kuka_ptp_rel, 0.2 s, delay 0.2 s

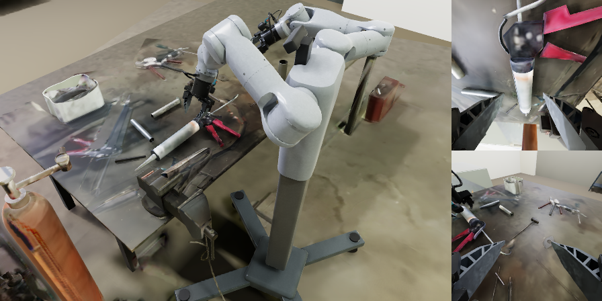R joints 13 33 -13 -119 65 33 31, 360 -396 214, 75 31 -59, 39 -92 1, 82. L joints -31 -110 53 -72 -61 46 -58, 434 -8 108, 19 41 -89, -95 29 -7, 69. Camera -146 913 963, 30 -65 -70, -91 -42 0

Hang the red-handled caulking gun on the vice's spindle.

L: PTP_REL {A1 1.20, A2 0.43, A3 0.67, A4 0.16, A5 0.20, A6 -0.17, A7 1.07}
L: GRIP(67.9)
